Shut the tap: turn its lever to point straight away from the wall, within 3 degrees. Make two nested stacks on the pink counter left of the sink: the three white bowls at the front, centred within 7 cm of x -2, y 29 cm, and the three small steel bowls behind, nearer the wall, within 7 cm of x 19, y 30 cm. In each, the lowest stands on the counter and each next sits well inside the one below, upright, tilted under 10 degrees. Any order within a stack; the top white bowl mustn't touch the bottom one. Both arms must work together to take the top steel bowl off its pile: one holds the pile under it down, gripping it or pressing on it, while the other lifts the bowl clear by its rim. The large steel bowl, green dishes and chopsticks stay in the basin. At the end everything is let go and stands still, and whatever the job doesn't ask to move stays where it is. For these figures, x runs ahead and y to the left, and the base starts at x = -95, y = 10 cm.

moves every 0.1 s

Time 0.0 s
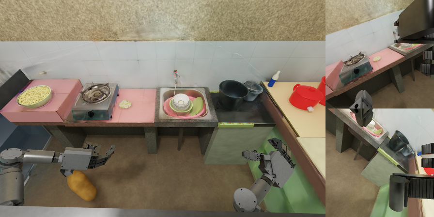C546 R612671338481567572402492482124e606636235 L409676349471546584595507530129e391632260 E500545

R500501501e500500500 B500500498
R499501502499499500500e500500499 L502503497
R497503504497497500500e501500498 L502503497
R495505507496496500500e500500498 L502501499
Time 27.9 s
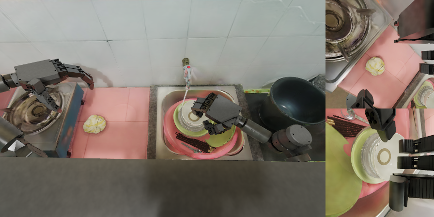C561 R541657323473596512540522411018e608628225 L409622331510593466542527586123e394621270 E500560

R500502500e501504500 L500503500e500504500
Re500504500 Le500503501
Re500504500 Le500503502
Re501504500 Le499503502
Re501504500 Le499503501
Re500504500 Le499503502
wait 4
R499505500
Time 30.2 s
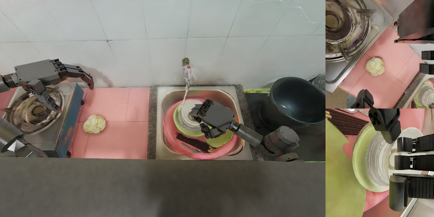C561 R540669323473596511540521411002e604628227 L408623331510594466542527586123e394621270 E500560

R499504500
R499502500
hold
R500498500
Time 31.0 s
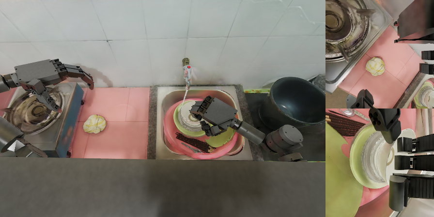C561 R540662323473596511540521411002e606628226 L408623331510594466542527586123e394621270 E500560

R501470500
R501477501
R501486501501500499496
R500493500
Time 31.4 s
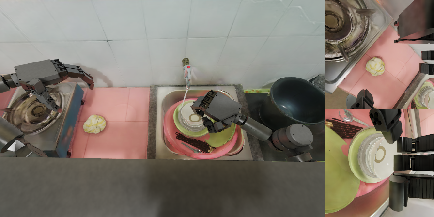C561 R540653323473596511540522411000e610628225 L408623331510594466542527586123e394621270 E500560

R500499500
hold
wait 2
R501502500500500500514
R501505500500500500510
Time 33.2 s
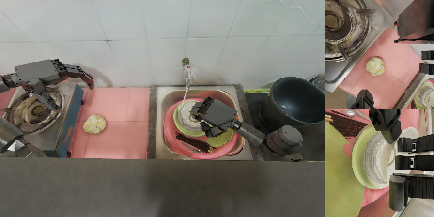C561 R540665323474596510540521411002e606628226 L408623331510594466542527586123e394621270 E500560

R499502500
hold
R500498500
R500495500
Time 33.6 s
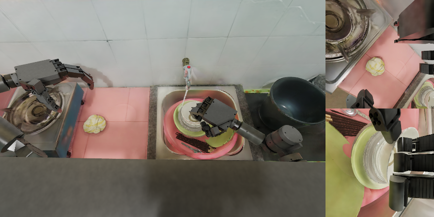C561 R540665323474596511540521411000e606628226 L408623331510594466542527586123e394621270 E500560

R500487500
R500478500
R501480500
R501484501
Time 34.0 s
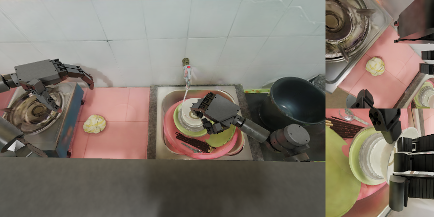C561 R540656323473596510540521411000e608628225 L408623331510594466542527586123e394621270 E500560

R501492500
R501498500
hold
hold
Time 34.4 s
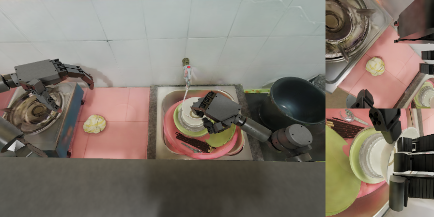C561 R540655323474596511540521411000e609628225 L408623331510594466542527586123e394621270 E500560

hold
hold
R497498496501499501500
R495495491502499501500
R488491483504497502500
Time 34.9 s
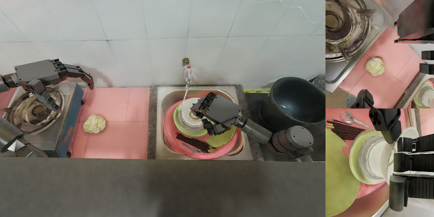C561 R539654320473595513541524412000e609628223 L408623331510594466542527586123e394621270 E500560

R482488476505495502500
R471487471505493502500
R463489470505493502500
R455493471504493503500
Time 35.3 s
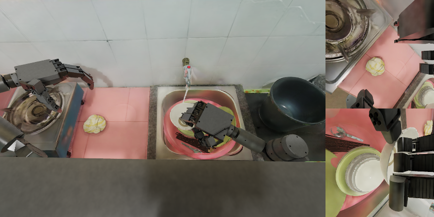C561 R524648308468593517549532419000e605628217 L408623331510594466542527586123e394621270 E500560

R450495473503492502500
R448496473502492502500
R448497475503493502500
R449499477502493502500
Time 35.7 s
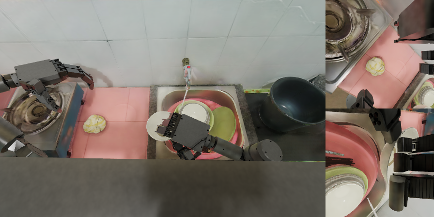C561 R501647297463591517557537427000e595628217 L408623331510594466542527586123e394621270 E500560

R451501480502494501500
R452504484501496501500
R453507487500497501500
R453507488500497500500
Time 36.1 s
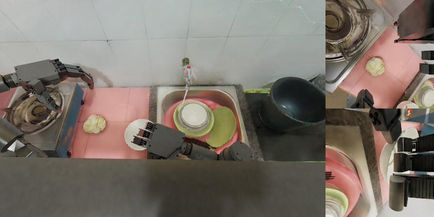C561 R480650290462591516562538431000e583627219 L408623331510594466542527586123e394621270 E500560

R453507489500497500500
R459506491
R465505492499498501500
R476504494
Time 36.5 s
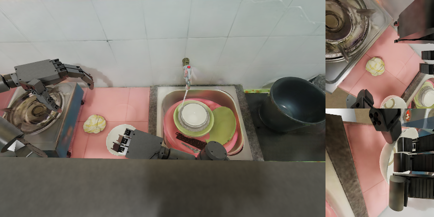C561 R464653287461591515564538433000e572624223 L408623331510594466542527586123e394621270 E500560

R485501497
R492501499
R498500500e503502505
Re505503504
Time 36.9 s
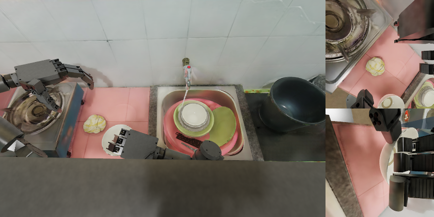C561 R461652287460591514564538433000e570624224 L408623331510594466542527586123e394621270 E500560

hold
hold
hold
R500506500502500500500
R501510500504500501500
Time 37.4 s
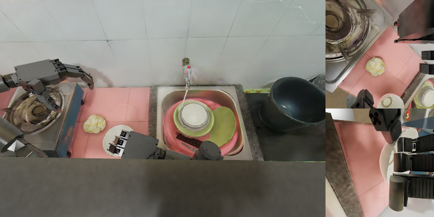C561 R461655286461590517564540434000e570624225 L408623331510594466542527586123e394621270 E500560

R501515499503499502500
R500517499503499503500
R500514499
R500511500e503502512
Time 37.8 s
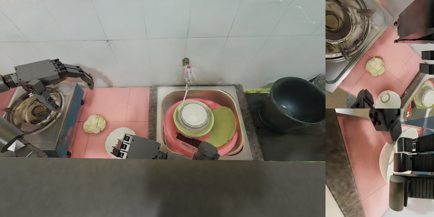C561 R461661286458589520563544436000e568623228 L408623331510594466542527586123e394621270 E500560

R500508500e505503511
R500506500
R500501500500500500514
R501497500500500500509
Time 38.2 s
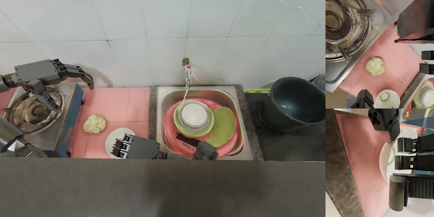C561 R461661287457588520563545436007e569623231 L408623331510594466542527586123e394621270 E500560

R502496499500500500510
R502495499500500500507
R502496499500500500512e510505500
R501496499500500500510e510505502
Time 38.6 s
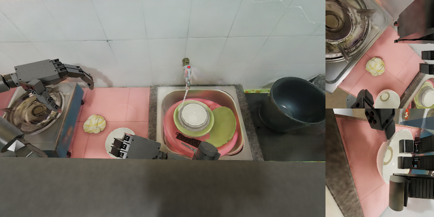C561 R462659286457588520563545436021e571624230 L408623331510594466542527586123e394621270 E500560

hold
hold
hold
hold
R500497500
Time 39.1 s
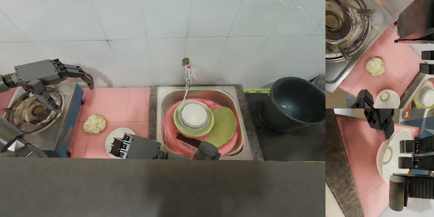C561 R462658286457588520563545436023e572625230 L408623331510594466542527586123e394621270 E500560

R500493500
R503486502
R506482502500501499500
R519484507498503497500
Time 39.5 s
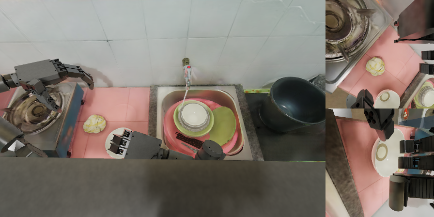C561 R464651287458589519562544435023e578626229 L408623331510594466542527586123e394621270 E500560

R530489510495503496500
R544498515494504495500
R555505520493506494500
R558509522493506493496
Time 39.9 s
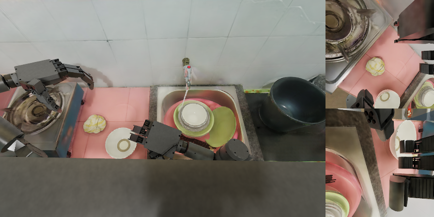C561 R484651293465593510560530426023e598630232 L408623331510594466542527586123e394621270 E500560

R558509522493506494500
R554510524495506495500
R549510524497506496500
R543510525498506499500e512498484
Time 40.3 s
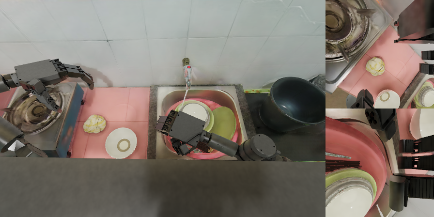C561 R507655304472596507554522419019e617627237 L408623331510594466542527586123e394621270 E500560

R540512525499506500500e499501476
R538512523500506500500
R536511522500505500500
R537510524499505500500
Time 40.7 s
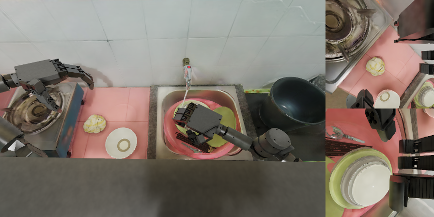C561 R524660314473596509547521414019e617627229 L408623331510594466542527586123e394621270 E500560

R538510525500505500500
R533510521500505500500
R528508518500505501500
R520505513500503500500
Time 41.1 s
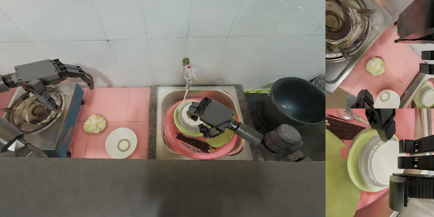C561 R538664322474596511541521411019e616627229 L408623331510594466542527586123e394621270 E500560

R512503508
R505502504
hold
hold
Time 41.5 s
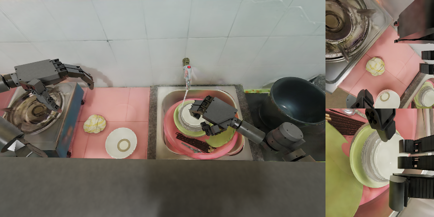C561 R540664324474596511540521411019e616627230 L408623331510594466542527586123e394621270 E500560

hold
R499504500
R498508501
R498513501
R497516502
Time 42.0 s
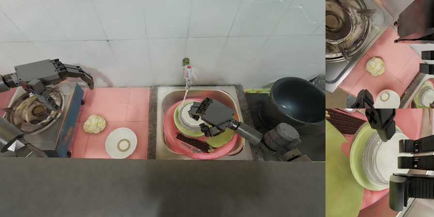C561 R540669324474596511541521411019e614627231 L408623331510594466542527586123e394621270 E500560

R498514501
R499512500
R500509500
R500506500
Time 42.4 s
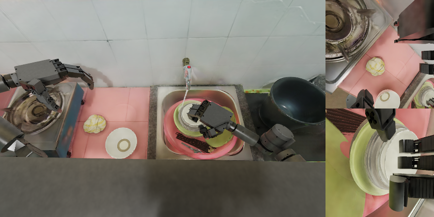C561 R539673324474596510540521411019e611628232 L408623331510594466542527586123e394621270 E500560

R499504501500501501493
R499504500500501500493
R500504500500500500496
R500505500
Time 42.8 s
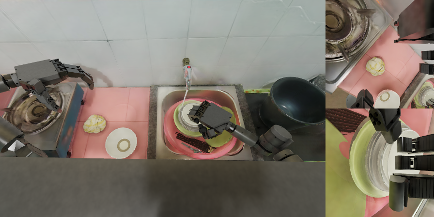C561 R539675324473596511540521411002e609628232 L408623331510594466542527586123e394621270 E500560

R499505500
R499504500
R500502500
hold
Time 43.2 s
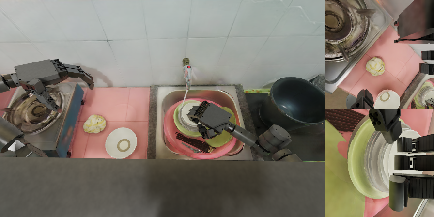C561 R539675325473596511540522411001e609628233 L408623331510594466542527586123e394621270 E500560

R501499501
R500496501
R500488500
R500481499
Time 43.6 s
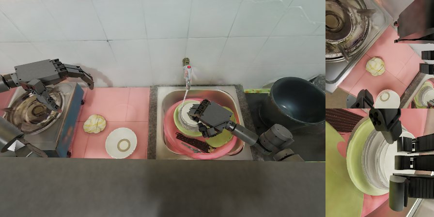C561 R539671325473596511539522411001e611628232 L408623331510594466542527586123e394621270 E500560

R501476500
R501472501
R501479501
R501486500
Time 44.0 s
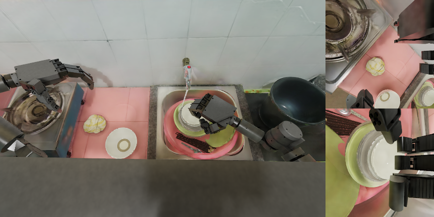C561 R539661325473596511539522411001e617627231 L408623331510594466542527586123e394621270 E500560

R501493500
hold
hold
hold
R500506501500500500508
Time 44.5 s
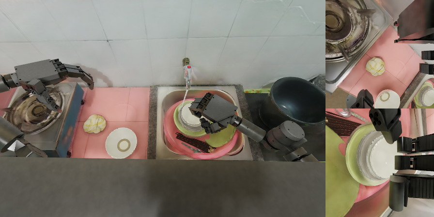C561 R539661325473596511540521411002e618627231 L408623331510594466542527586123e394621270 E500560

R500511501500500500508
R500517501500500500514
R500522501500500500513
R500519500499500501507
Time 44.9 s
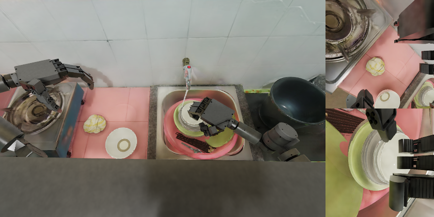C561 R539669325474596511540521411016e613627231 L408623331510594466542527586123e394621270 E500560

R499515500
R499511500
R500508500
R500504500
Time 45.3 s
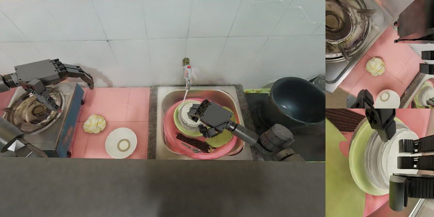C561 R539673325474596510540521411018e610628232 L408623331510594466542527586123e394621270 E500560

hold
hold
hold
R500500500500500500496
R500499500
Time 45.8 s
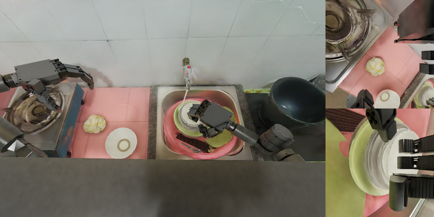C561 R539673325473596510540521411015e610628232 L408623331510594466542527586123e394621270 E500560

R499499501
R499499501
R499499501
R499501502
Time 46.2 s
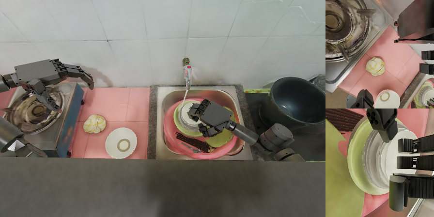C561 R539673325473596511540521411013e610628232 L408622331510594466542527586123e394621270 E500560

R499501502
hold
hold
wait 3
R500502500500500500495
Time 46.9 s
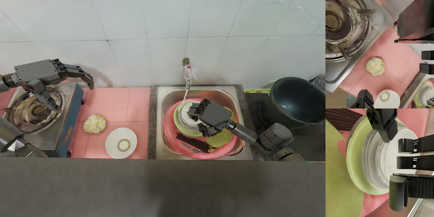C561 R539673326473596510540521411010e610628233 L408622331510594466542527586123e394621270 E500560

R499503500
R499503500500500500505
R500502501
R499502501
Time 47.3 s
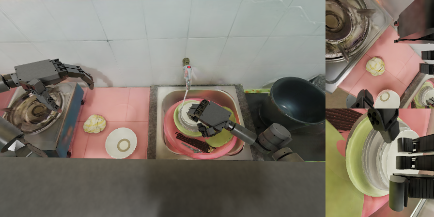C561 R538674326473596510540521411008e609628233 L408622331510594466542527586123e394621270 E500560

R499503500
R500503500
hold
R500502500
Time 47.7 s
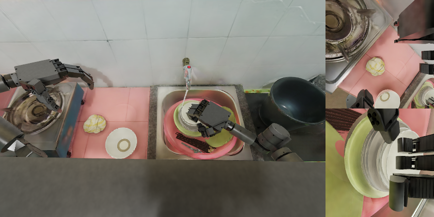C561 R538675326473596510540521411007e609628234 L408622331510594466542527586123e394621270 E500560

R500503500
R500502500
R500502500500500500492
R500502500500500499492
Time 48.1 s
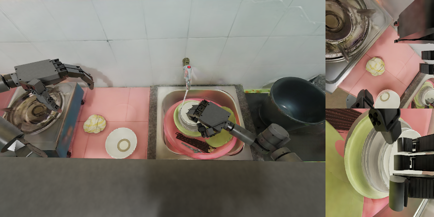C561 R538675326473596510540521411000e608628234 L408622331510594466542527586123e394621270 E500560

hold
hold
hold
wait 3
R500498500
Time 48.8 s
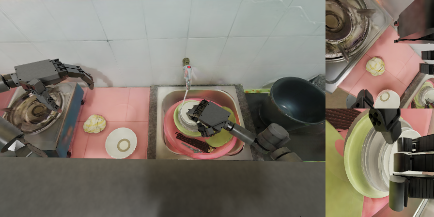C561 R538675326473596511539521411000e608628234 L408622331510594466542527586123e394621270 E500560

R500496500
R500493499
R500491500
R500493500
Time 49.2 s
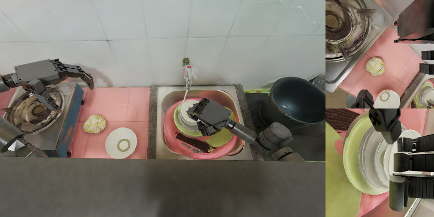C561 R538672326473596511539521411000e610628233 L408622331510594466542527586123e394621270 E500560

R500495500
R500498500
hold
hold
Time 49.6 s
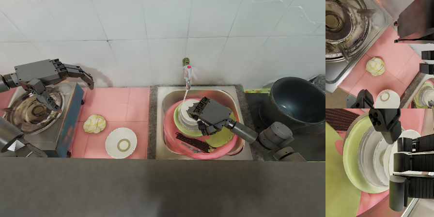C561 R538671327473596511539521411000e611628233 L408623331510594466542527586123e394621270 E500560

hold
R500496499
R500492500
R500485499
R500478498
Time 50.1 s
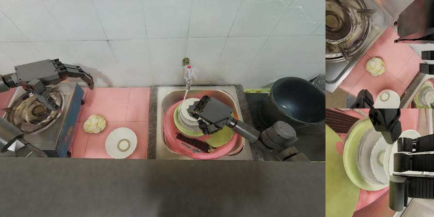C561 R538665326473596510539521411000e614627232 L408622331510594466542527586123e394621270 E500560

R498472493501498500500
R496468487
R489470480500496500500
R483473475500494499500
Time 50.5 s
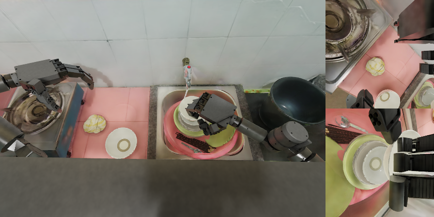C561 R533652319472596509544521413000e625625233 L408623331510594466542527586123e394621270 E500560

R474478473501494499500
R466484472501493499500
R458489472500492499500
R454492474501493500500
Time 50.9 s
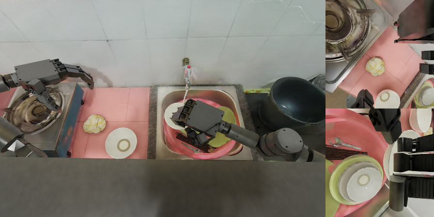C561 R516646306472596505554520418000e632621246 L408623331510594466542527586123e394621270 E500560

R453494474501493500500e486495543
R451494474500492500500
R451494479500493500500
R450495478498494501500
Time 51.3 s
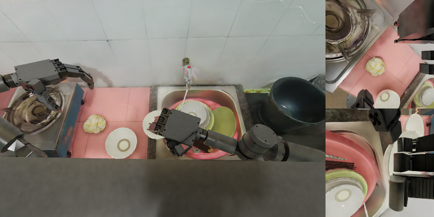C561 R496644297473596505562521424000e621621258 L408623331510594466542527586123e394621270 E500560

R451495480498496501500
R452497484498497501500
R452497485497497502500
R453498487498497501500
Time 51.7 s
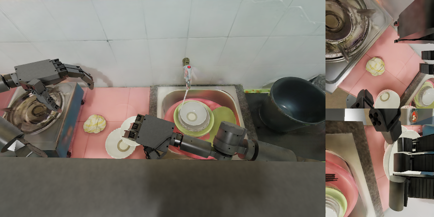C561 R475644292473596503566521427000e602624259 L408622331510594466542527586123e394621270 E500560

R458498489499497501500
R463497490
R475499493499499500500
R485499496
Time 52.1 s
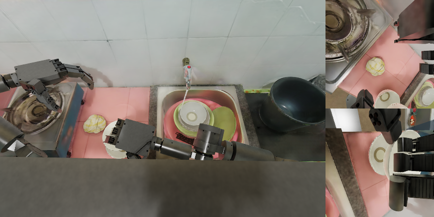C561 R461643288472596501568520429000e589624259 L408622331510594466542527586123e394621270 E500560

R492499498
R498499500
hold
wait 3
R500506499
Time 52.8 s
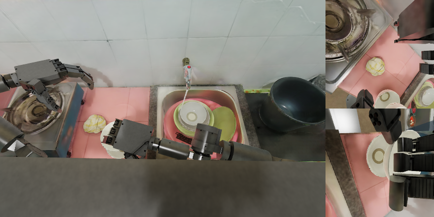C561 R460643287472596501568520429000e588624259 L408623331510594466542527586124e394621270 E500560

R500511499500499500500
R499520499499499501500
R499527498498500501500
R499525498
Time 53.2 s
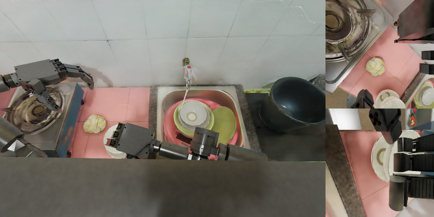C561 R460653287471596499568520429000e587625256 L408622331510594466542527586124e394621270 E500560

R499521498499500501500
R499517499
R500514500
R500509500e496502491
